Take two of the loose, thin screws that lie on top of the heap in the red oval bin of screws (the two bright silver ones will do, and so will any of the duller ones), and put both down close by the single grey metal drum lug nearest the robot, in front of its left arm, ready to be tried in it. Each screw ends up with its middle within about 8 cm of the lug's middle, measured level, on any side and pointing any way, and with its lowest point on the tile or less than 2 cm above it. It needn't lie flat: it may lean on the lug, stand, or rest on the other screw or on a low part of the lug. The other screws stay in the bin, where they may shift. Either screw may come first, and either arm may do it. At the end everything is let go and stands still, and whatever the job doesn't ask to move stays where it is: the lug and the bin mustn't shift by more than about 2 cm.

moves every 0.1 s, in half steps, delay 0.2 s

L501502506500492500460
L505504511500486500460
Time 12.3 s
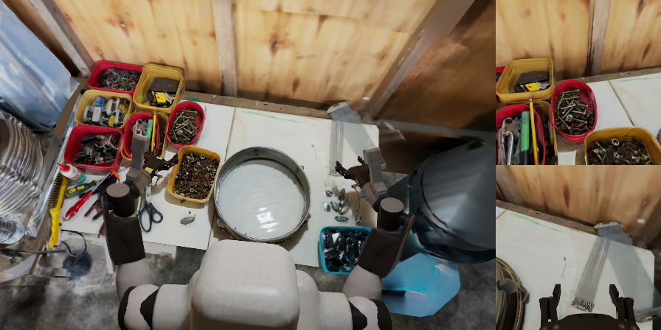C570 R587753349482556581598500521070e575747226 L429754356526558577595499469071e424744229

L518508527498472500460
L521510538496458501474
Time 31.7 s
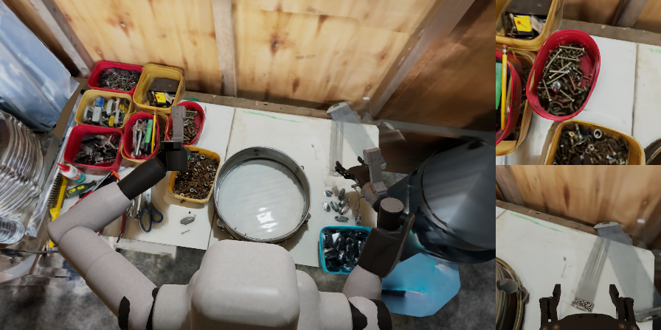C570 R587753349482556581598500521070e575747226 L448765354502592538600499496004e390696275

L515504413498550500497
L513504411498548500497
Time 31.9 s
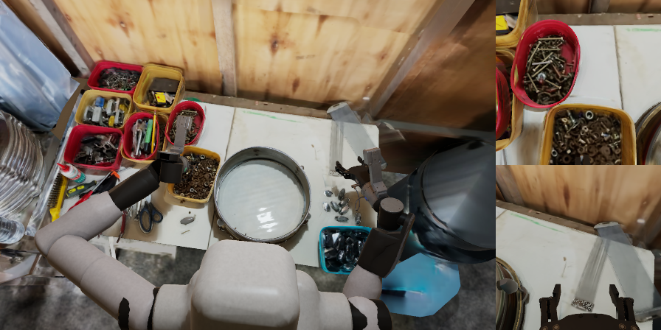C570 R587753349482556581598500521070e575747226 L450765346509592537597500478004e385694269

L515504411498548500497
L515504411498550500497
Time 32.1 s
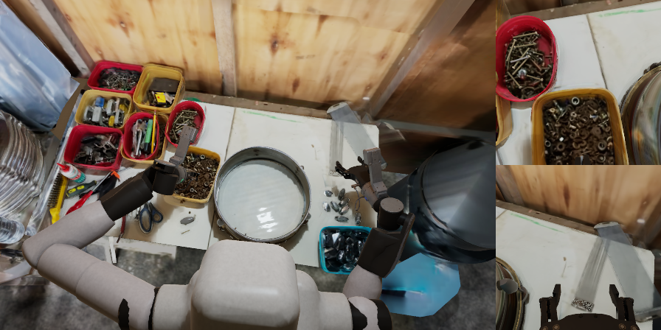C570 R587753349482556581598500521070e575747226 L452765337515592535592500460004e382691263

L513504411498550500497
L513506411498548500497
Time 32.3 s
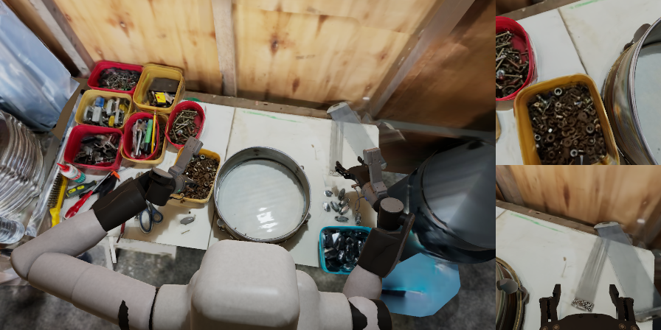C570 R587753349482556581598500521070e575747226 L454765329522592532583500444004e379688257

L514512409498548500497
L514516409496548501497
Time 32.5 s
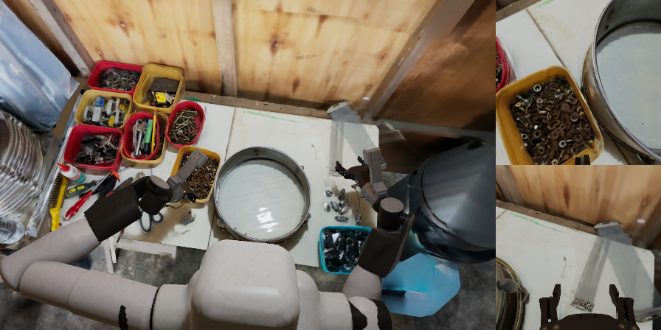C570 R587753349482556581598500521070e575747226 L455765320527592528571500429004e377685252

L514542425496538501497
L512568444498528500497
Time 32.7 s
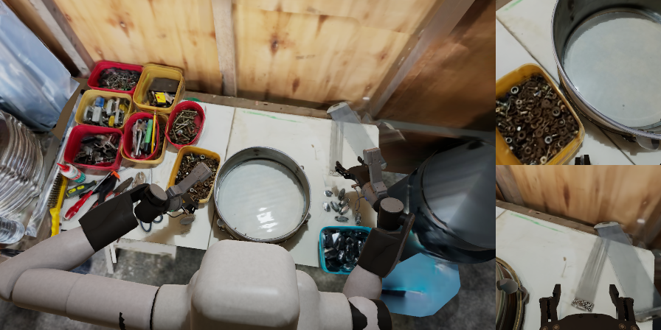C570 R587753349482556581598500521070e575747226 L457767311531592522557500418004e376683248

L510586461496514501497
L505592478
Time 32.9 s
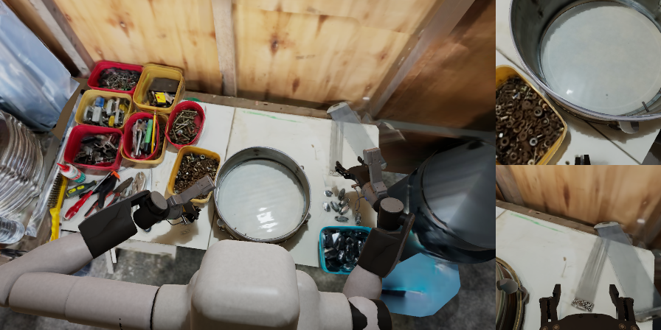C570 R587753349482556581598500521070e575747226 L458773306533592519547502412004e376683248

L504572489
L502552489
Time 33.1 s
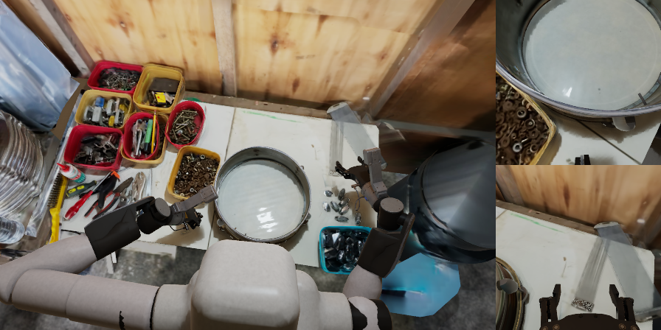C570 R587753349482556581598500521070e575747226 L459781304533592519546501411004e377686250

L501532496
L502522498
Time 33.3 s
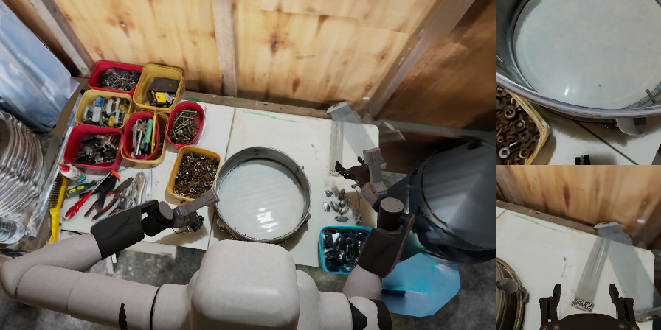C570 R587753349482556581598500521070e575747226 L459787304533593518546500411004e378688251

L500512500500500500514
L500506500500500500510
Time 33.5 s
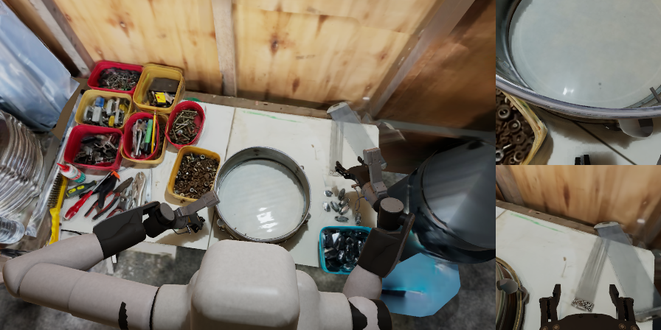C570 R587753349482556581598500521070e575747226 L459789303533593517546500411004e378689252

L500504498500500500507
hold
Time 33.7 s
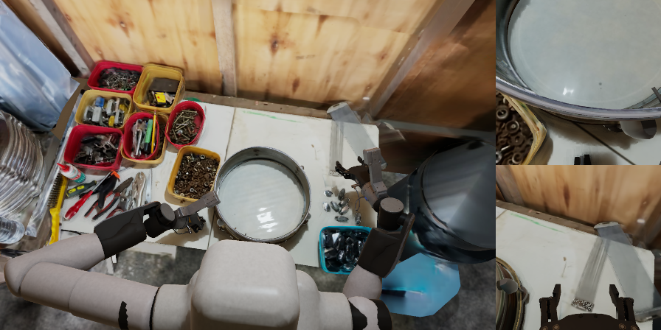C570 R587753349482556581598500521070e575747226 L460789303534593518546500411014e378689252

hold
hold
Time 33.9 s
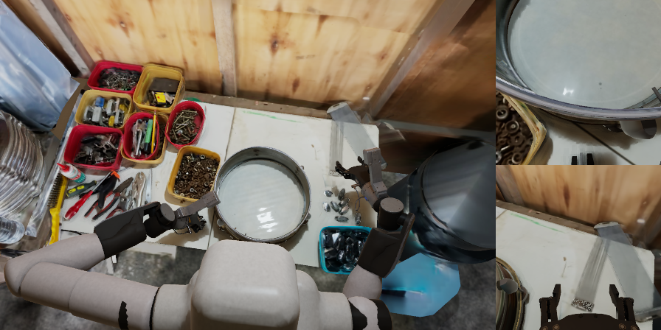C570 R587753349482556581598500521070e575747226 L460789303534593518546500411014e378689252

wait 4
L500490500
L500478500
L491458498500500500516
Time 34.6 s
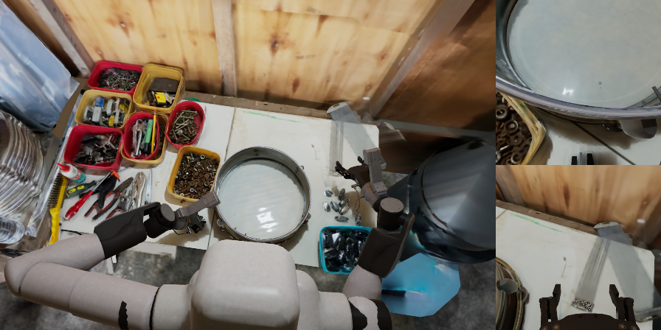C570 R587753349482556581598500521070e575747226 L459789303533593517546500411014e378689252

L480446494500500500517
L474436492502500500511
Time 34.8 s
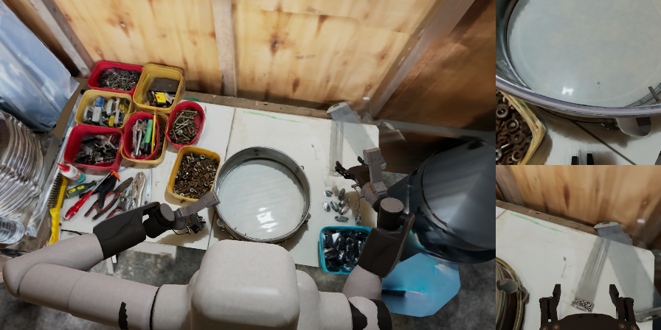C570 R587753349482556581598500521070e575747226 L459786302533593517546499411019e377687250

L471432490
L476446495
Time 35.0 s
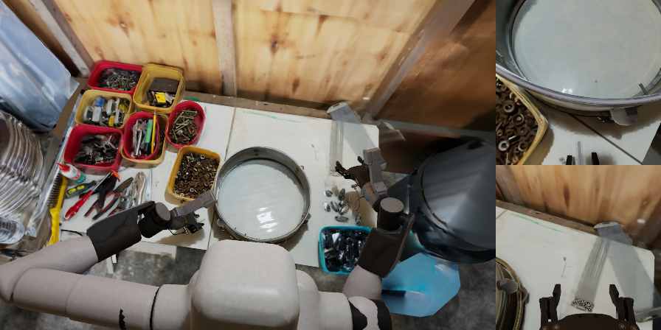C570 R587753349482556581598500521070e575747226 L456780301534593516546499411030e376682246

L484462500
L492480500
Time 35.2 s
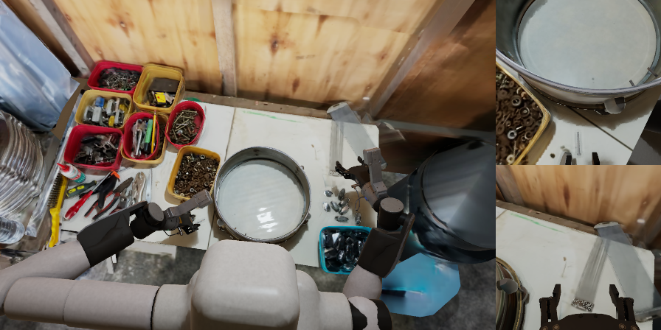C570 R587753349482556581598500521070e575747226 L454775300534593517546499411030e375679242

L496492501
L500496502
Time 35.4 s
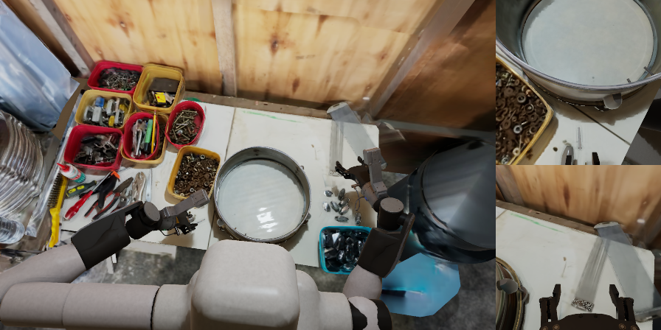C570 R587753349482556581598500521070e575747226 L453773300533593517546500411030e375677240

L502496502
L502496502
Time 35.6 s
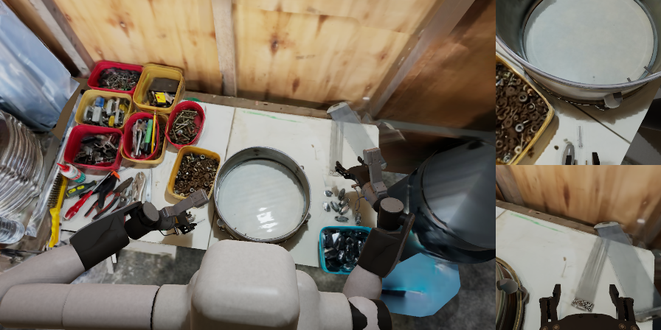C570 R587753349482556581598500521070e575747226 L453772300533593517546500411030e375677240

L502496502
hold
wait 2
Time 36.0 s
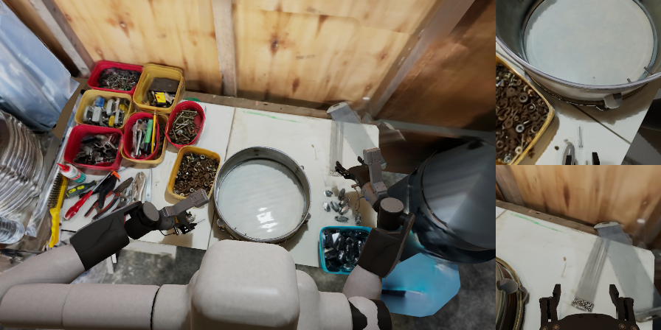C570 R587753349482556581598500521070e575747226 L453772300533593517546500411030e375677240

hold
hold
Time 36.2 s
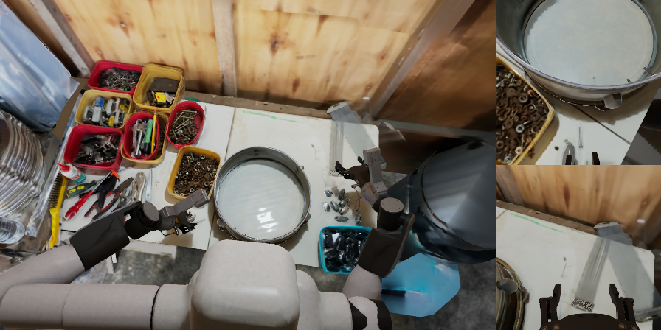C570 R587753349482556581598500521070e575747226 L453772300533593517546500411030e375677240

hold
hold
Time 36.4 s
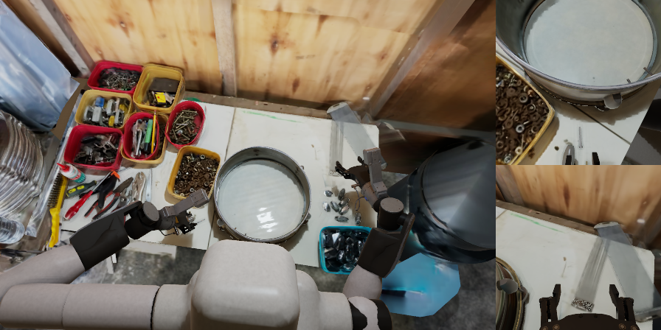C570 R587753349482556581598500521070e575747226 L453772300533593517546500411030e375677240

hold
hold
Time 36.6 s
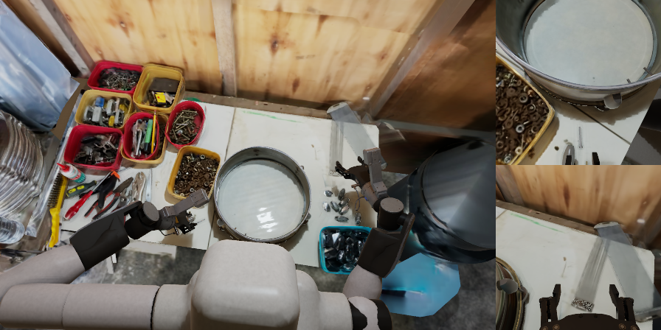C570 R587753349482556581598500521070e575747226 L453772300533593517546500411030e375677240

hold
hold
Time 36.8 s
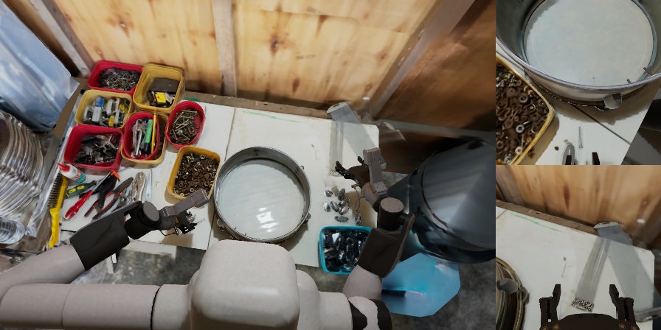C570 R587753349482556581598500521070e575747226 L453772300534593517546500411030e375677240

hold
hold
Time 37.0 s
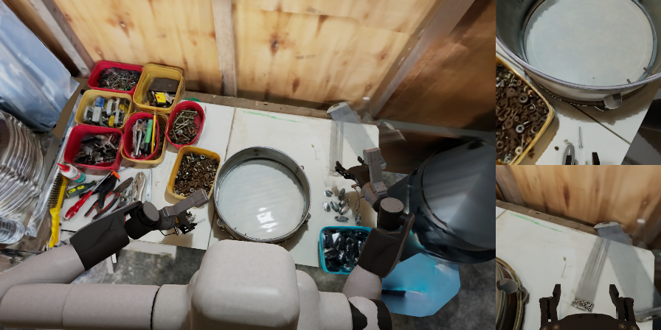C570 R587753349482556581598500521070e575747226 L453772300534593517546500411030e375677240

done
